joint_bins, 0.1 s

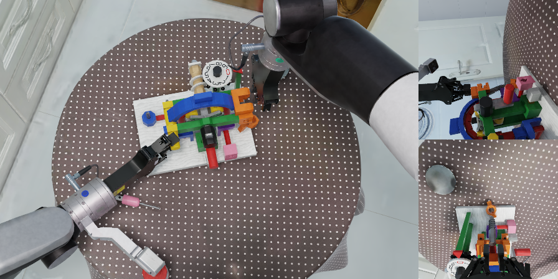R joints 107 10 -131 -56 -129 -16 -67, 520 -65 162, -4 12 -99, -97 -25 1, 12. L joints -35 58 81 -102 41 10 22, 434 81 122, 70 -70 -13, -4 15 -99, 16. Camera 123 -6 1075, 32 2 -95, 6 -100 0

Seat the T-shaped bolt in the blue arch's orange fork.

128 128 128 127 128 127 128 43 128 128 128 128 128 128 128 0
